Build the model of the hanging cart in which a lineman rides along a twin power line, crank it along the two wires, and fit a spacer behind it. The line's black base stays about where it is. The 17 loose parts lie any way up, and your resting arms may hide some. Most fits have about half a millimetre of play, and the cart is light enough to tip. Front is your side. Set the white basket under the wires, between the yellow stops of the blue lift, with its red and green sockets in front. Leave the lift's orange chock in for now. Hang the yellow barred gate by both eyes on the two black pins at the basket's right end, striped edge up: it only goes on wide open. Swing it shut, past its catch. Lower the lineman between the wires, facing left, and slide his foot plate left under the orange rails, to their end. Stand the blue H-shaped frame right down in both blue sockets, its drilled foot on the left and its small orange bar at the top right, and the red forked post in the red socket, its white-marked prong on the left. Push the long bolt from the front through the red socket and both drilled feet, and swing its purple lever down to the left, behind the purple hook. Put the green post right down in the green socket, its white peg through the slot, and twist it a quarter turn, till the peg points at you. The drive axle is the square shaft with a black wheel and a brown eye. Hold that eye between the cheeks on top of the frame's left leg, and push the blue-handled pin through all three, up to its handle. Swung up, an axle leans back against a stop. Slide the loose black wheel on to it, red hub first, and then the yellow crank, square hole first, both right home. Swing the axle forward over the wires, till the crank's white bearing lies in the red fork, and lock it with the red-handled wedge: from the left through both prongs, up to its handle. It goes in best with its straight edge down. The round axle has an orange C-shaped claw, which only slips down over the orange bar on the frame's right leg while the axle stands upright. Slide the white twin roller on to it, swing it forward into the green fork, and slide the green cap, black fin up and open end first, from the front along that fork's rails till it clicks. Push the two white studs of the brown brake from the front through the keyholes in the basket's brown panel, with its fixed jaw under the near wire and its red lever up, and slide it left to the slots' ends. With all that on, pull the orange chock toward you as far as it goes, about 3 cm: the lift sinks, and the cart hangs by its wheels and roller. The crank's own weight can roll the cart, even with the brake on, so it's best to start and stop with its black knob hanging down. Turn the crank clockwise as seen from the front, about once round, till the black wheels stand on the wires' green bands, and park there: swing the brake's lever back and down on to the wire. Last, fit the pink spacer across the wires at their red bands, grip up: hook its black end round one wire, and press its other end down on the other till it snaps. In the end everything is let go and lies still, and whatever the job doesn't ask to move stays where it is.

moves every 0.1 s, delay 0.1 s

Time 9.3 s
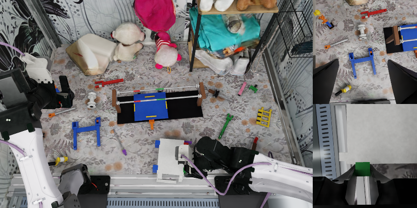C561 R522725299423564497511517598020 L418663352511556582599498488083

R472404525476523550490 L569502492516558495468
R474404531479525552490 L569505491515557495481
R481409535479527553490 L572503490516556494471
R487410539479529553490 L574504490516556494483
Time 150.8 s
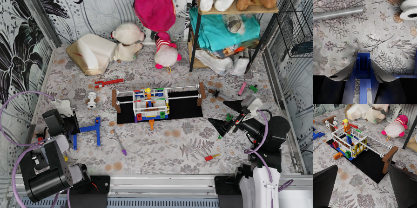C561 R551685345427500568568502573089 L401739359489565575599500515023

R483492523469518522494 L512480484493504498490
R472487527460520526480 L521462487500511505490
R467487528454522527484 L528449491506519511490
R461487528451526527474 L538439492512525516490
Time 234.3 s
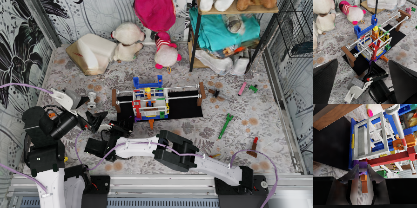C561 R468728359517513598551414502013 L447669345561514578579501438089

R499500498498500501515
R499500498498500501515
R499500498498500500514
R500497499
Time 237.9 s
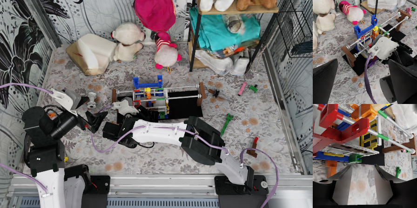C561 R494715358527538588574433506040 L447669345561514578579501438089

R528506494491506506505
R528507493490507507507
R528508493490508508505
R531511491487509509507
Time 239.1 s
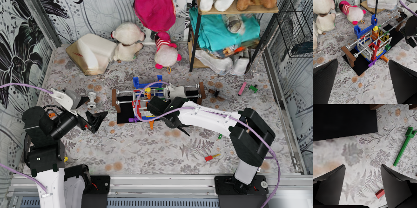C561 R533722352532578554594466493063 L447669345561514578579501438089

R557523484484524531505
R545521486487519526500
R537520488489514523500
R528518490491510519500
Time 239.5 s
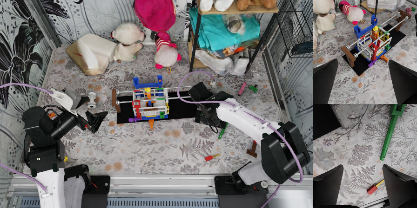C561 R555725349523591534593490465069 L447669345561514578579501438089

R525516492493509518500
R524514493495508515500
R522513494496507513500
R516512495497505509500
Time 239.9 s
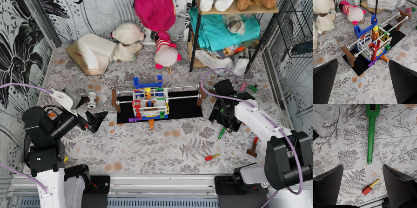C561 R566728348515595526587500450069 L447669345561514578579501438089

R510510496498502507500
R502509496498499505500
R498508496499498504500
R496508496499497504500
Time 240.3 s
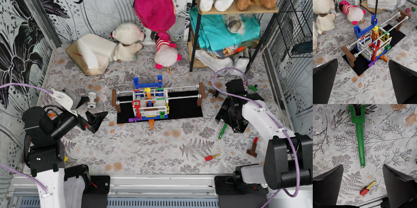C561 R571729347512596524584503445069 L447669345561514578579501438089

R496508496499498503500
R496508496499498503500
R497507496499498503500
R497506497499498503500
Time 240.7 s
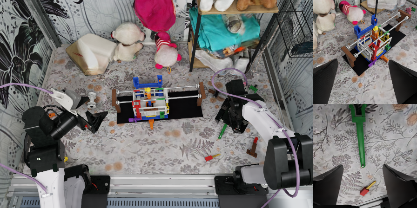C561 R571730347511597524584504446069 L447669345561514578579501438089

R498503499
hold
hold
hold
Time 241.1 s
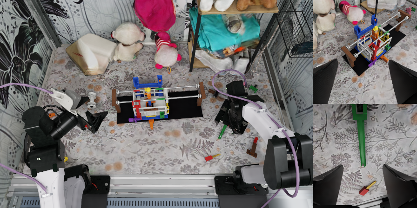C561 R570731347508597524585506447069 L447669345561514578579501438089

hold
hold
R500504504501500498485
R500508509503500497485
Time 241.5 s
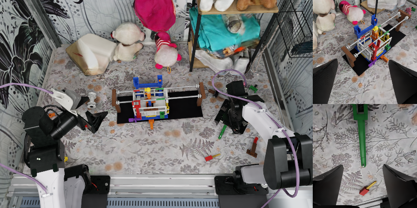C561 R570731347508597524585506447067 L447669345561514578579501438089

R500516512504499495464
R500524514504499494474
R502527509500499494482
R504527505498500495500
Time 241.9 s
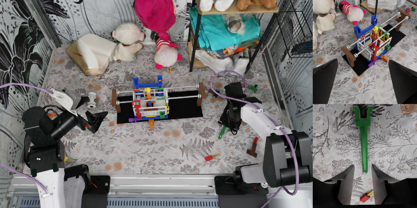C561 R570735349510596526585506448030 L447669345561514578579501438089

R505519503498501496500
R504514502499500497500
R503508501
R503505501
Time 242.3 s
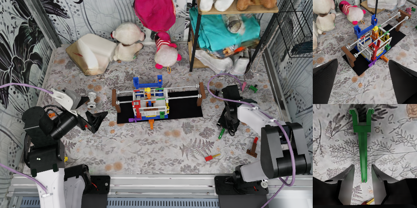C561 R570740349511596525586504448029 L447669345561514578579501438089

R503504501499500497500
R503504500499500497500
R503504500498500497500
R503504500498500497500
R502504499498500498470
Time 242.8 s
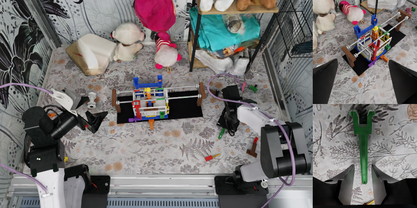C561 R570741349512596524586503448029 L447669345561514578579501438089

R501501501500500498470
R500499502501500499482
R499499502500501500489
R500499501500501500489
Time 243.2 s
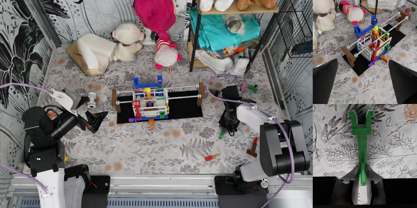C561 R571742349513596524586501449011 L447669345561514578579501438089

R499499501500501500489
hold
hold
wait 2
R500496497498500500490 L501500503492497495500
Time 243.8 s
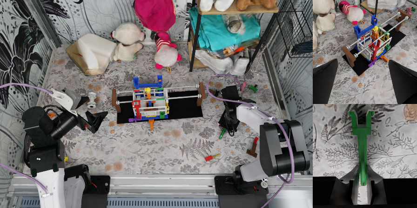C561 R571742349514596524586501448011 L447669345561514578579501438089

R500493493497499500490 L501499506484493490500
R496480494499494501490 L514491511471491484493
R493467497502488502490 L525485515462490481493
R478451499512474505490 L540481516459491481477
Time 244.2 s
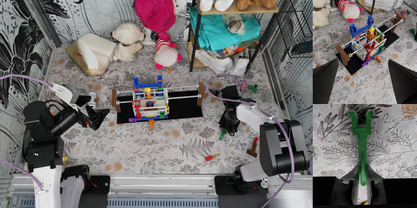C561 R571740347514597521586499449011 L451667346562520576578486440086

R465440499521461509490 L545482516460489484482
R454436494526452511490 L551485511464487488469
R451438489526448511490 L555484506469486490481
R453444484524448509490 L559486499474486493482
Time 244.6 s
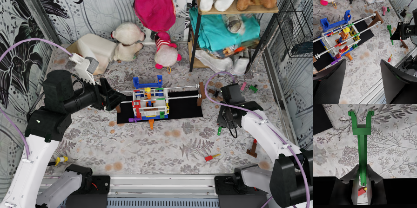C561 R562723348497590544597513480011 L470660350567538564574455450054

R454447482524448508490 L560486495478486494494
R453444483525447508490 L560487489483487496500
R451438485528447509490 L561491487485488497500
R450432486531446511490 L553496484489492498500
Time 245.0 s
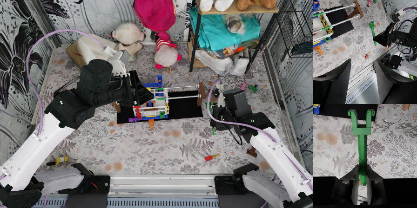C561 R549706343464575555592519535011 L497655343569549554572441463043

R450430485532446511490 L547497484492495499500
R451430484533447511490 L530498491496496500500
R451428484534448512490 L521495496498497500500
R458435487530455511490 L509495501500497500500
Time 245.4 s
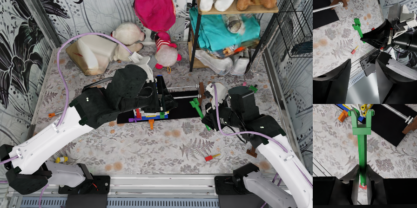C561 R538692340438561550570513571011 L510656338569553549571438466043

R465441491527463510490 L502495503500496500500
R474455496521474508490 L498497504501496500500
R481466498516482506490 L497497504501497500500
R487475498512488505490 L498497503
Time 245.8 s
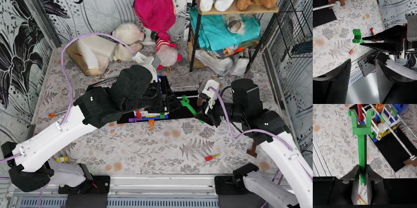C561 R530679338421548539545502589011 L512655337569553549571438467043

R490478499510491505490 L498497503
R492481498509492505490 L498497503
R492482498509493505490 L499497502
R492482498508493505490 L499498501
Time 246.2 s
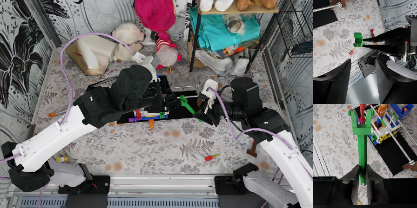C561 R529678338420548537543500590011 L512655338568553551572438468043

R493482499508493505490
R494483499507494505490
R496486499506496504490
R497492499504498502490
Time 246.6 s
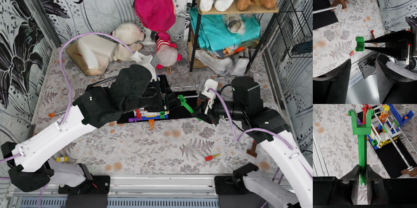C561 R528676338417543535538497592011 L511655338568552552572438468043

R500496499
hold
R501502500
R501502500
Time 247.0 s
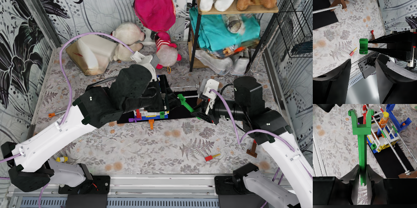C561 R527673338416541536537495593011 L511655338568552552572438468043

R501502500
R501502501
R501502501
R501502501
R501502501
R501502501
R501502500
R501502500
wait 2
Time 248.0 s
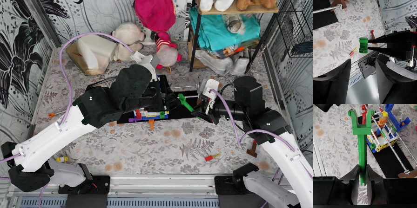C561 R527674338416541536537494593011 L511655338568552552572438468043

hold
L504499504501500498495
L508498507502501496495
L513502512502501496491
L517508516502501496493
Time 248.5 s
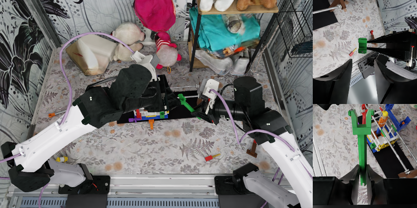C561 R528674338416541536537495593011 L512654338569551552571438468037

L518515516501501498495
L517521516500500501500
L512518514
R498498500 L510514513
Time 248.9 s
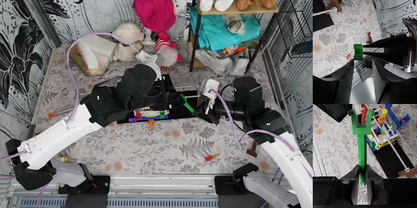C561 R528675338418543537539495592011 L516656340570550551570437467032

R496496499501497502490 L508511512
R496496499501497503490 L508510511
R496495499501497503490 L508510511
R496495499501497503490 L508510510
R496495498502497502490 L508510510
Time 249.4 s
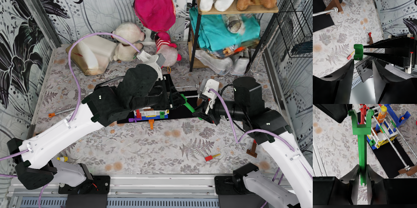C561 R529675338418544538540496592011 L516657341570550551570437467032

R496496498502497502490 L507510510
R496496498502497502490 L507510509500500501468
R495495497502497502490 L506509507500500501468
R494495496502496502490 L507506505500501500480
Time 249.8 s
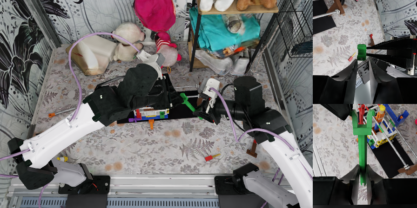C561 R529676339419544539541496591011 L516658343569550552570437467010

R493494495502495503490 L505506502
R493494495503495503490 L506506501
R493494495503495503490 L506506501
R493494495503495503490 L506506501
R493494495503495503490 L506506501
R493494495503495503490 L506506500
R493493495503494503490 L506506501
R493494495503494503490 L506506500
R493494495503494503490 L506506500
R493494495503495502490 L506506500
R493494495503495502490 L505506501
R493494495503495502490 L505506501
R493494495503495502490 L505506501
R493494495503495502490 L506506500
R493494495503495503490 L505506500
R493494495503495502490 L505506501
R493494495503495502490 L503504498
R493494495503495502490 L501502495
R494494495503495502490 L501502495499501500540
R494494495503495502490 L500502496499501500540
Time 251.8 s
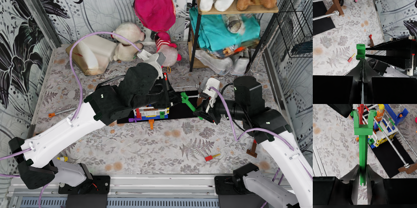C561 R530676339419544539542497591011 L517657343570549552569436466003

R494494495503495502490 L499504498499500501534
R495493496503496502490 L494511502498497504505
R496494497503496502490 L494512503498497505500
R497494497503496502490 L494513503498497505500
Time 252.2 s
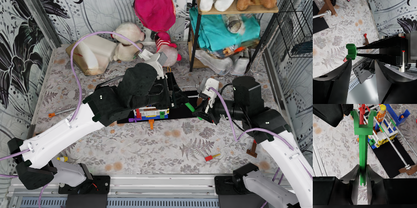C561 R529676339419544538541497591011 L518655341574546550566434463040

R497494497502497502490 L494513503498497505500
R497495497502497502490 L494513503498497505500
R497495497502497502490 L494514504498497505500
R497495497502497502490 L494513503498497505500
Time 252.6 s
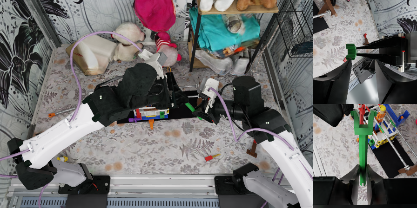C561 R529676339419544538541496591011 L518655341574546550566434463041

R497495497501497502490 L494514503498497505500
R497495496501497502490 L494514504498497505500
R497496496501497502490 L495514504498497505500
R498496496501498502490 L495515504498497506500
R498496496501498502490 L495515504498497506500
R498496496500498502490 L495515504498497505500
R498496496500498502490 L495514504498497505500
R498496496500498502490 L495515504498497506500
R498496496500498502490 L495515504498497506500
R498496496500498502490 L495514504498497505500
R498496496500498502490 L495515504498497505500
R498496496500498502490 L495515504498497505500
R498496496500498502490 L495515504498497506500
R498496496500498502490 L495515504498497506500
R498496496500498502490 L495515504498497506500
R497496496500498502490 L492514502497498506500
R498496496500498502490 L489513500496499506500
R498496496500498502490 L484510499495499506500
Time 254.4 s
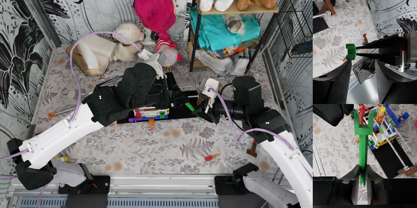C561 R529675339418544538540495592011 L518654341574545550565434463041

R498496497500498502490 L479508498494500507500
R498497498 L478507500495499507500
R500498499 L478508502496498507500
L481510503497497508500
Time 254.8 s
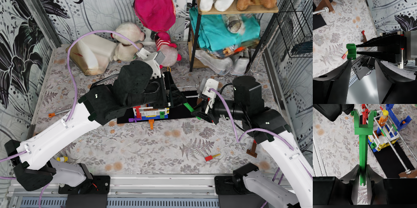C561 R527674338416541536537495593011 L516653340576546546564432463041

R503502500 L484510503498496508500
R503504502 L487509502498497507500
R511515512496510493490 L489503499499498505500
R514522518494513491490 L488499497500498503500
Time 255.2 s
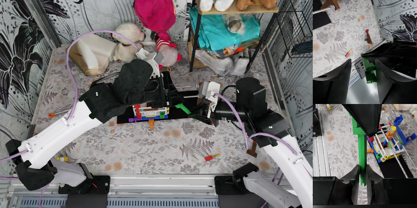C561 R524669333410533527527493596011 L515656341573550546567434466042

R514521517494513491490 L488498497500498503500
R515519516495513491490 L489497497
R515516514497513492490 L491494497
R513512513499511493490 L494491498
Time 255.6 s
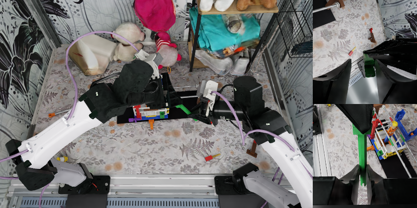C561 R524672335411537528529497596011 L513658341570554546570436468042

R510507511500509495490 L496489498
R507504509501507497490 L498488498502500497500
R505502507501505498490 L499491498
R503500505501503499490 L501496499
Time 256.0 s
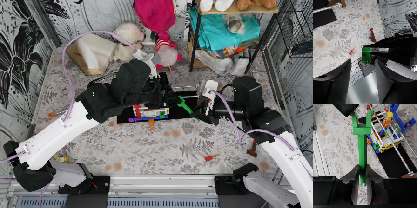C561 R527674337415541533535496594011 L512657341570553547570436467042

R501500502 L502500501
L503502501
L503502501
R499499499 L503502501
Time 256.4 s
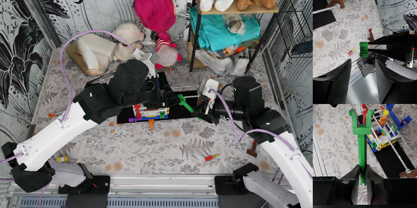C561 R528674338417542536537495593011 L511655341571552548569436467042

R498498499 L502502501
R498499499 L502502501
R499499499 L502502501
R499498499 L502502501
R499499499 L502502501
R499499499 L502502501
R499499499 L502503501
R499499499 L501503500
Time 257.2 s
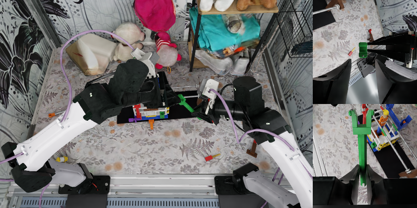C561 R528674338417542536537495593011 L512655341571551548569436467042

R499499499 L501503500
L501502500
L500502500
L500502500
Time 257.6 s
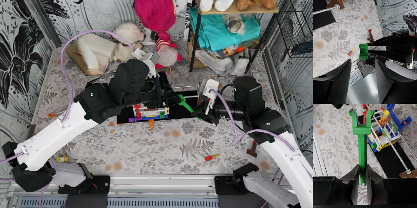C561 R527674338416541535537495593011 L512655341571552548569436467042

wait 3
L502501500
L504502502501499499500
L507505504501498498500
L509509505502497497500
L511513506501496498500
